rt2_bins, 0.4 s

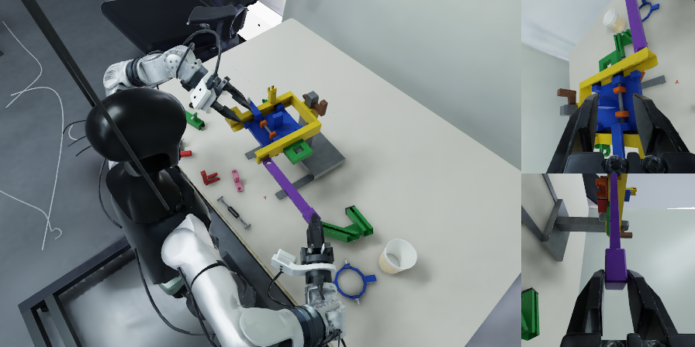R 224 -228 201, 64 77 -1, 0 2 100, 18. L 250 40 284, 35 -78 -52, -67 17 -72, 31. Camera -35 -357 824, 34 40 -85, 76 -65 0

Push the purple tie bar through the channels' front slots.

0 128 127 131 130 126 132 255 128 128 128 128 128 128 154
